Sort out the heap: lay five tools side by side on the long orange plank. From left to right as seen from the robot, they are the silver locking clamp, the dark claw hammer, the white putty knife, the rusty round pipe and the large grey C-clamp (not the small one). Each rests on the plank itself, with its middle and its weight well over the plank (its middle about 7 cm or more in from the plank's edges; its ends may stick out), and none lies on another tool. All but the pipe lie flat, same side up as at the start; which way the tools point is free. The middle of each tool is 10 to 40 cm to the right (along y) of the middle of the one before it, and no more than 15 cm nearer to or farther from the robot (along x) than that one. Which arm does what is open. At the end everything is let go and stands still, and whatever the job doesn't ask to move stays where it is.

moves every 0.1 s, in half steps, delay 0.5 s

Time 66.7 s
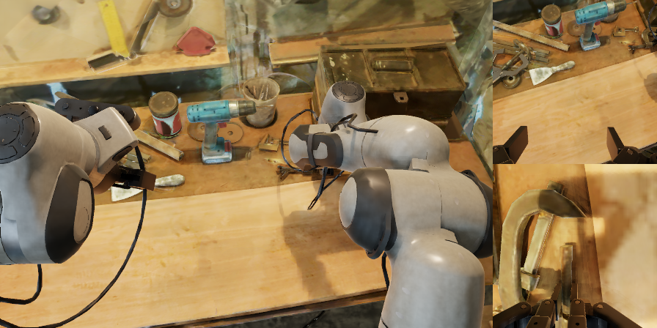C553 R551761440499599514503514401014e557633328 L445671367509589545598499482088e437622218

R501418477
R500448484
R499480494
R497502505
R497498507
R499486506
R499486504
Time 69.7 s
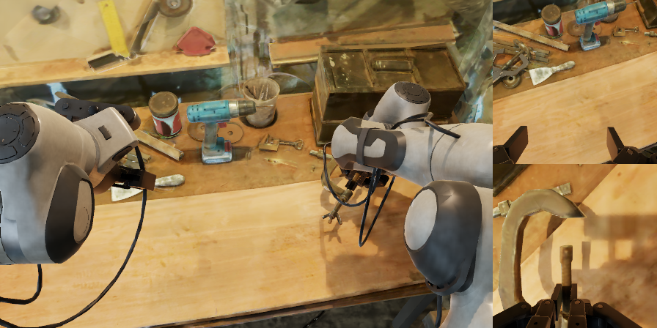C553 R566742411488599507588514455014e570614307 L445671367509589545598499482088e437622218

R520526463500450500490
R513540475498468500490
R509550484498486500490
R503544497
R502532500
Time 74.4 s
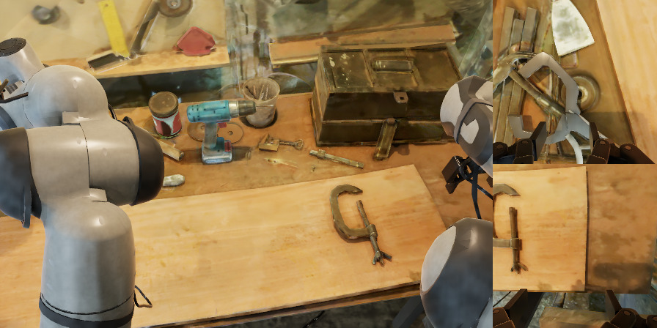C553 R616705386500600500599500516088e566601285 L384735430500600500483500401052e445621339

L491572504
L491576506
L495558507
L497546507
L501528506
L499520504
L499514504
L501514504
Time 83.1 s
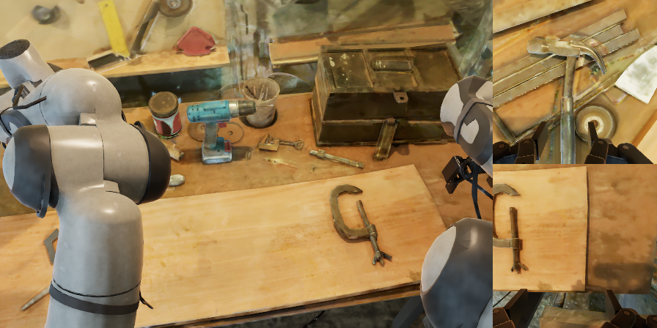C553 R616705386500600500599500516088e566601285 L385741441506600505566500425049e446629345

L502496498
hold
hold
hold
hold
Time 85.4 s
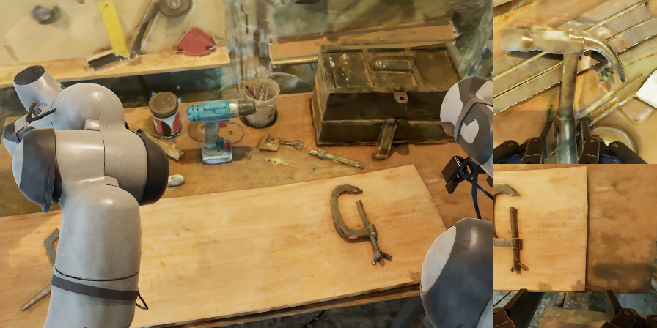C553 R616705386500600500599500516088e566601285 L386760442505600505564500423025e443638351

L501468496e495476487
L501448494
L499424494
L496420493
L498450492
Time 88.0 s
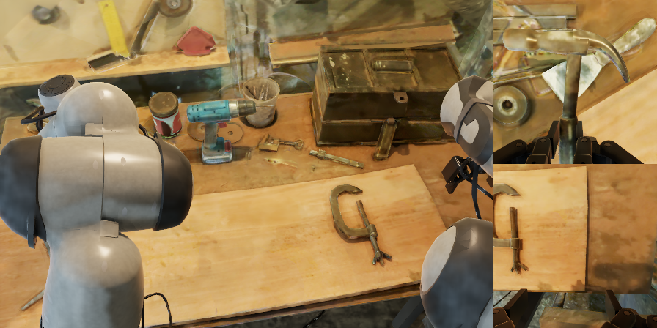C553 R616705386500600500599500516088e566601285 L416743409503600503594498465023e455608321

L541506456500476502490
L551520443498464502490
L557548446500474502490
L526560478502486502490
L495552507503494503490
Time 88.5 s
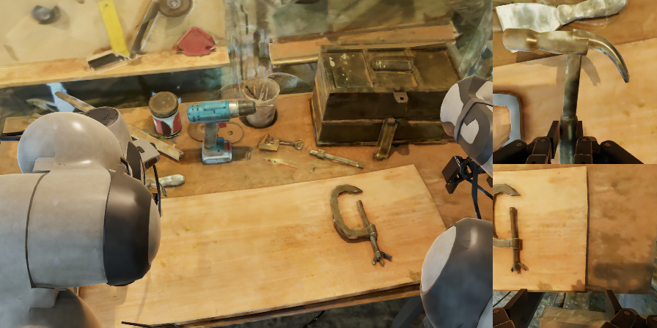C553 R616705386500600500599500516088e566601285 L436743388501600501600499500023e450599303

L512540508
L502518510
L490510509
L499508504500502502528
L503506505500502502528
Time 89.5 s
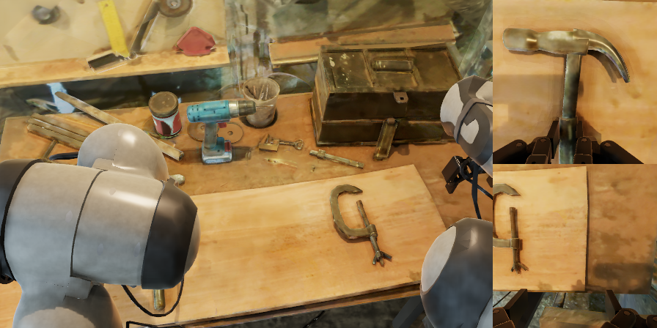C553 R616705386500600500599500516088e566601285 L444757379500600500599500516037e460602308

hold
hold
L498478500
L498456500
L499430506500512500500
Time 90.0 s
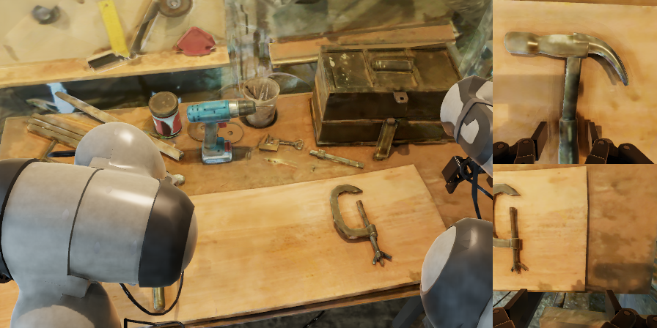C553 R616705386500600500599500516088e566601285 L444757379500600500599500517050e457601307

L494424512498524502500
L485432532500540508500e384492461
L479438550501552512500e442498478
L475460561501554514500
L483482561501554512500
L479494568503552512500
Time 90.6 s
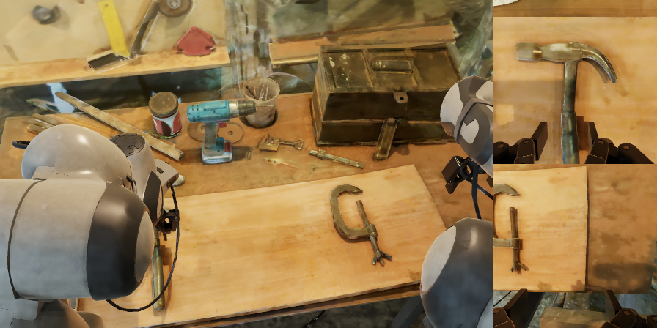C553 R616705386500600500599500516088e566601285 L444747381500600501600500508050e447598301

L477496571503552512500
L477502571502556510500
L477500571502554508500
L475496571502554508500
L479500570500554510500
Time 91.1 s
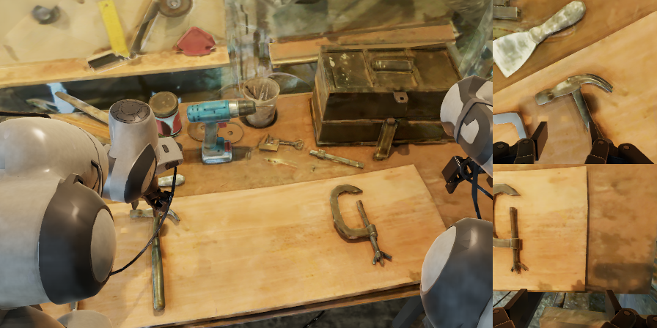C553 R616705386500600500599500516088e566601285 L439737396490599505591511460050e445599301

L482504572500552510500
L480502572502552510500
L478498573504554507500
L479500570502554508500
L480504572502554510495
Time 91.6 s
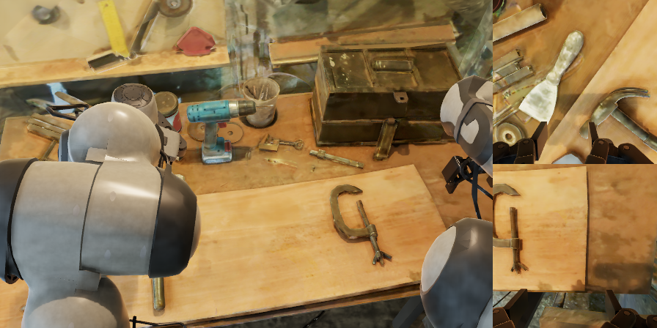C553 R616705386500600500599500516088e566601285 L433737416484598515552521417050e460605313

L482506574502554510495
L484508573502552508500
L480508574502552508500
L482510574502554510500
L484514573502554510500
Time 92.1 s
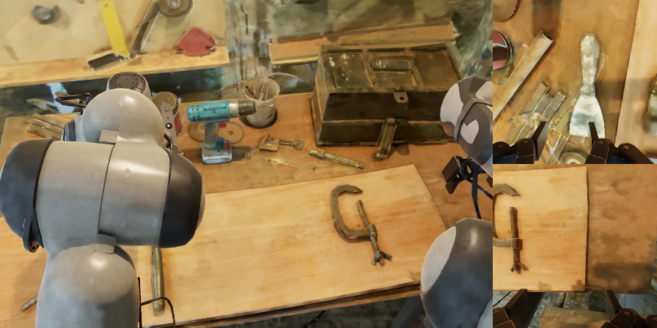C553 R616705386500600500599500516088e566601285 L428737435485596524502525403047e458611324

L485516569501540506500e454534543
L485514569502526502500e460536540
L490506539500514502500
L499500515
L508494498
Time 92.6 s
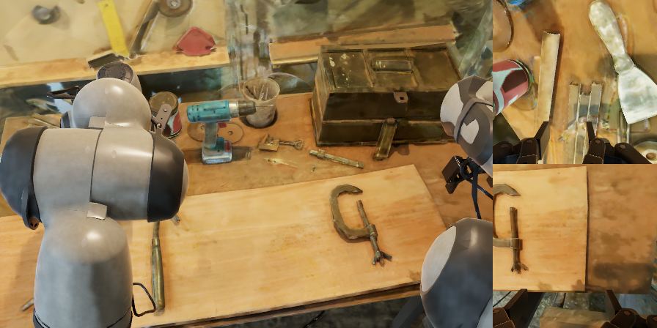C553 R616705386500600500599500516088e566601285 L423741453490594532454524414045e452618334

L500494498
L495496497
L498496498
hold
hold
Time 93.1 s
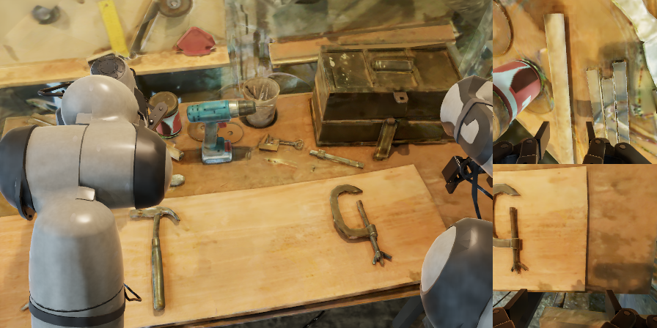C553 R616705386500600500599500516088e566601285 L422743460492594533446524419045e447622340

hold
hold
L487512515
L472522531
L456538551
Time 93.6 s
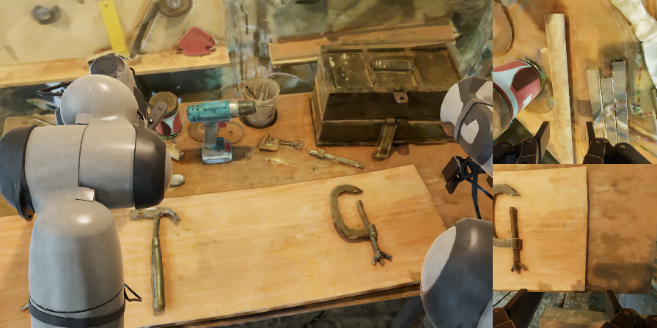C553 R616705386500600500599500516088e566601285 L422742460492594533446524419045e446624341

L456542559
L457540561
L459538561
L462538556
L466538551
L479530535
L487524525
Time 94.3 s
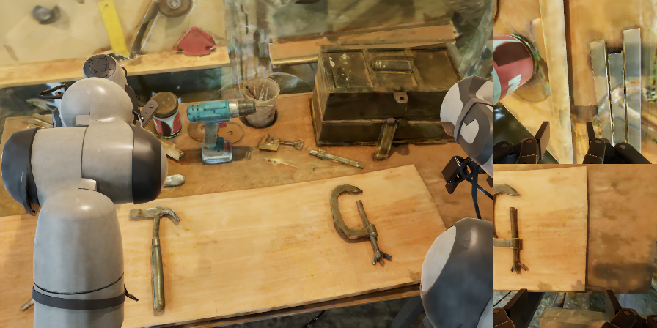C553 R616705386500600500599500516088e566601285 L410751471491594533446523419045e442635349

L497518515
L498518511
L499510506502500498488
L499504504502500498488
L499500504502500498460
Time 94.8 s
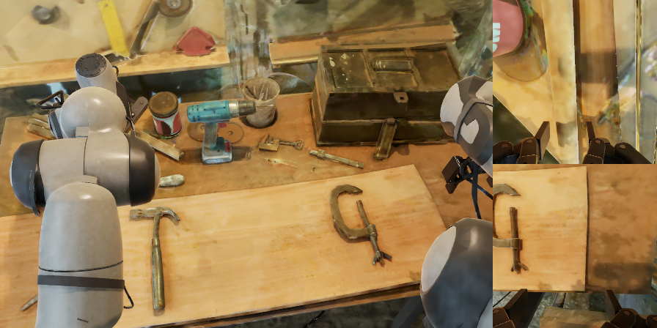C553 R616705386500600500599500516088e566601285 L404759480491594533446523419045e437647355

L500502502500500500467
L500502502500502500469
L500502502500502500476
L500492500500500500476
L499482496500500500476
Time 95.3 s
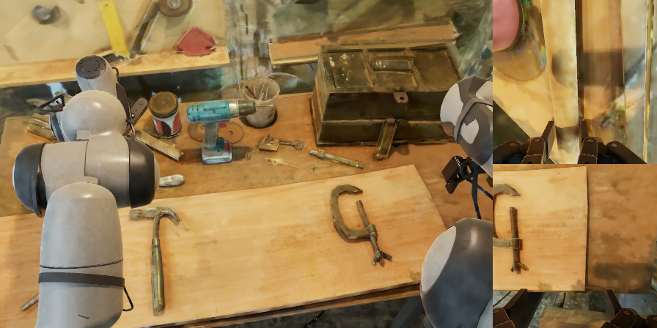C553 R616705386500600500599500516088e566601285 L404761481492594533447524419031e437650356

L501464477
L501448459
L502442438
L502444430
L500468455
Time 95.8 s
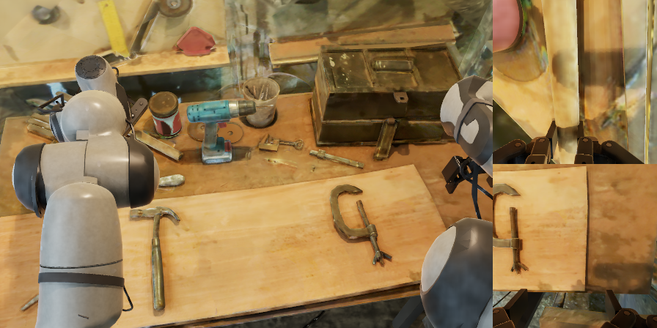C553 R616705386500600500599500516088e566601285 L404759480492594533446524419024e437646354

L501486485e495480487
L499500506e492502502
L497498505
L497492503
L500492502
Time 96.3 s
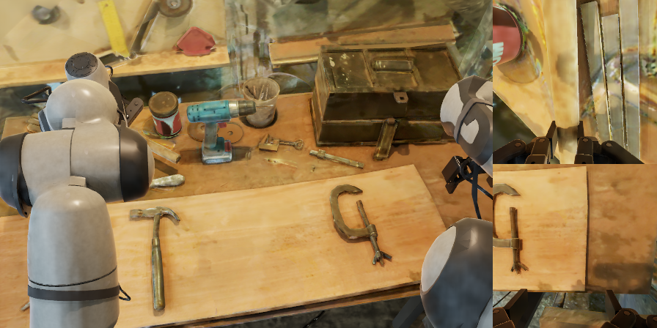C553 R616705386500600500599500516088e566601285 L404748468493594532446524419024e438634348

L500496500
hold
hold
hold
hold
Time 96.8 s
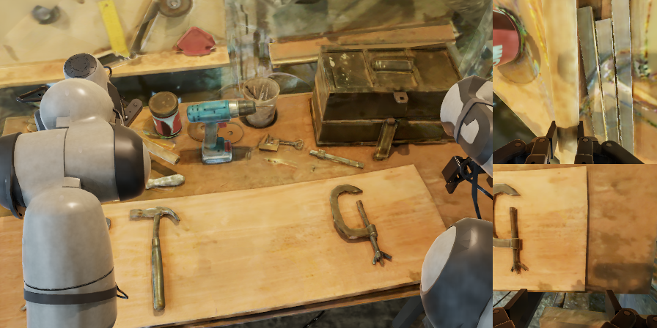C553 R616705386500600500599500516088e566601285 L404749469492594533446524419024e437633347

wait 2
L510494471
L520490442
L530484407
L534482396
L541484390500504500490
L545484391500510500490
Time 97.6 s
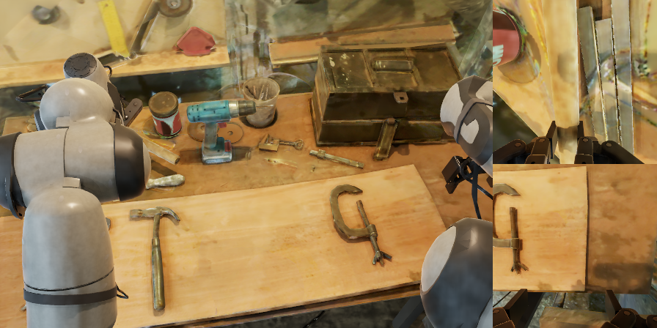C553 R616705386500600500599500516088e566601285 L405748465492594533446524419024e438628344

L554486397502516500490
L559486400502518500490
L568490404502518500490
L572490410500520500490
L579490416502520500490
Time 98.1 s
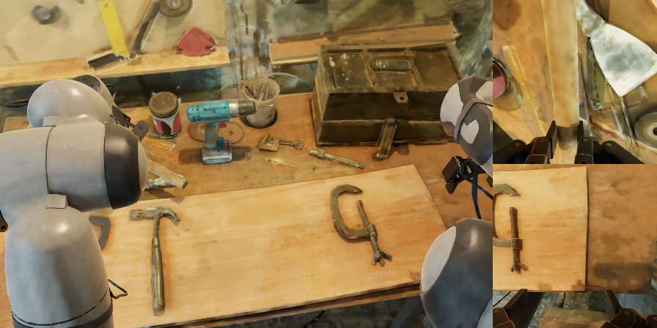C553 R616705386500600500599500516088e566601285 L414744442494594532443523421024e441615331

L582492420502520500490
L590494426502520500490
L593498432500518500490
L597496439500518500490
L597498441500518500490
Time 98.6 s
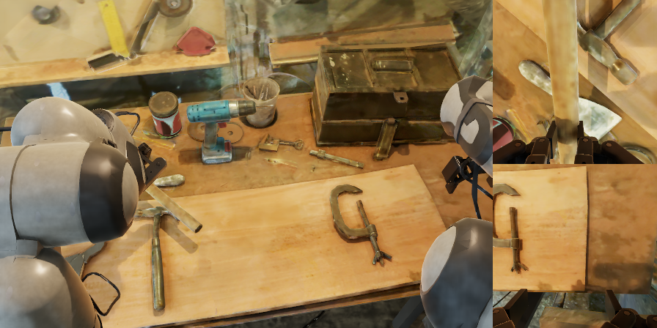C553 R616705386500600500599500516088e566601285 L435741415500594534429524434024e443603313

L597498441502520500490
L598498443502520500490
L602498446500518500490
L601498450500518498490
L603498458500518500490
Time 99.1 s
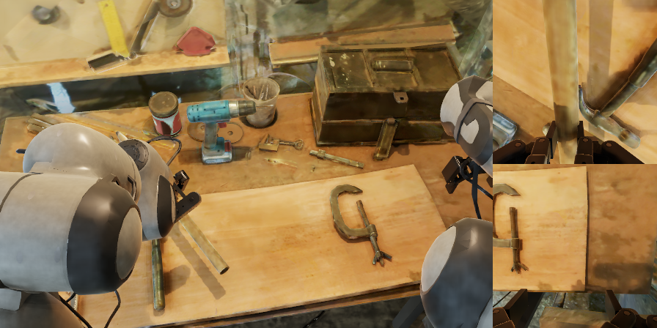C553 R616705386500600500599500516088e566601285 L458741399506594533419523447024e447599302

L606500461500518500490
L612498468502518500490
L607498475502518500490
L615502482500518500490
L618502485500518500490
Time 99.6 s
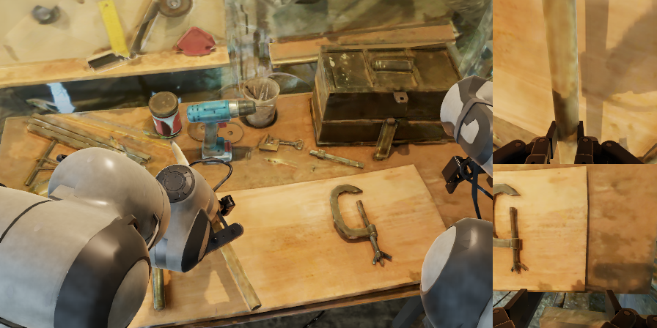C553 R616705386500600500599500516088e566601285 L485741385512594531410524463024e451597296

L611510491500518502490
L604520489500518500490
L568544493498510500490e523532575
L538560504e530538577
L507554511
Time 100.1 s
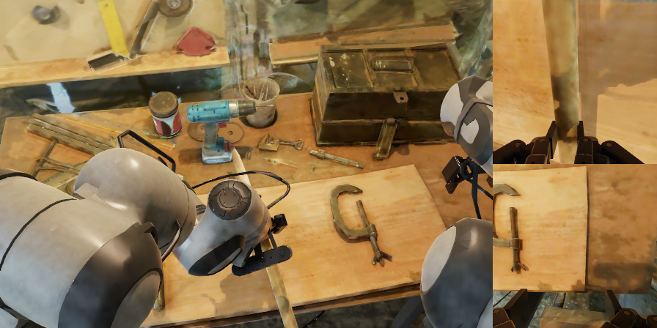C553 R616705386500600500599500516088e566601285 L515741376518594529405524481024e455599300

L510538508
L509516502
L501512506
L499510506502500500522
L501506506500500500522
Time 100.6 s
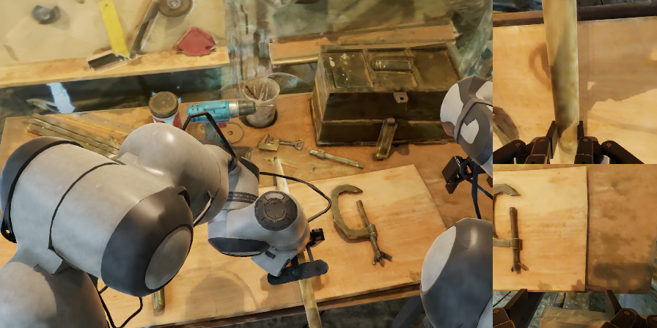C553 R616705386500600500599500516088e566601285 L530752374520594526404524489024e460605313

L505500505500500500522
L498502500500500500513
L496504499
hold
hold
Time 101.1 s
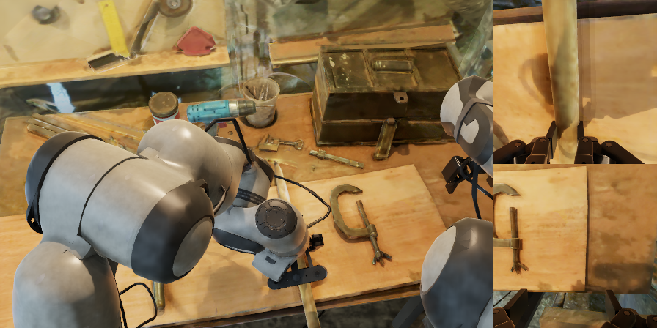C553 R616705386500600500599500516088e566601285 L531754375520594527404524489038e464608317

hold
hold
hold
hold
hold
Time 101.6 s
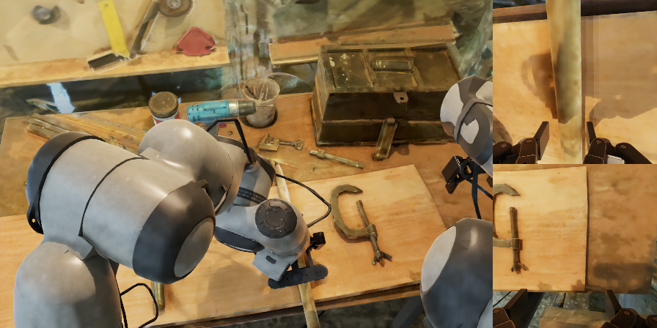C553 R616705386500600500599500516088e566601285 L531754375521594527404524489046e465608317

L497478495
L491456488
L458428489498486500500
L429418496496472499500
L402438520493460497500
L384460539490448494500e478476421
L371480556490442494500e482488457
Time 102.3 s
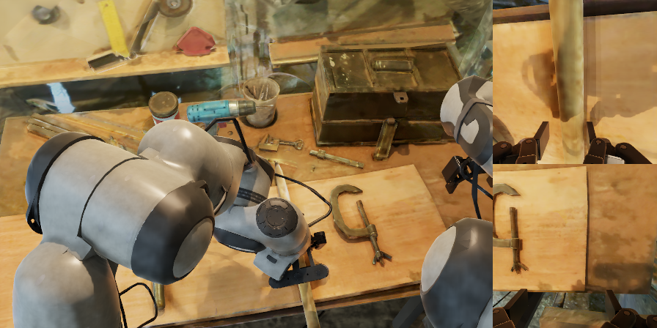C553 R616705386500600500599500516088e566601285 L530749374521594528404525487046e461605311

L373492562492444494500
L383498562493448495500
L393500559492448494500
L395498559493450495500
L393498559493450495500
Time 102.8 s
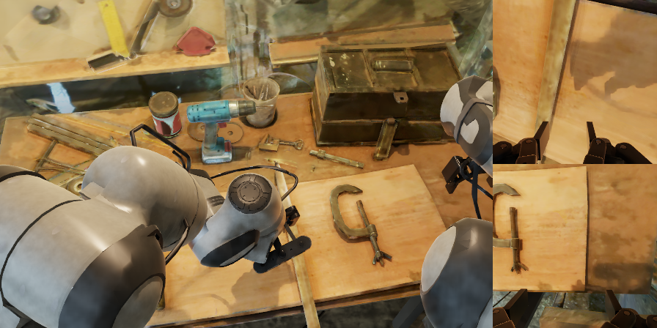C553 R616705386500600500599500516088e566601285 L504738383513595529419527448046e453598298

L393500559493448495495
L393500561492448494495
L396504565490448494500
L396506567490448494500
L402512574493450495500
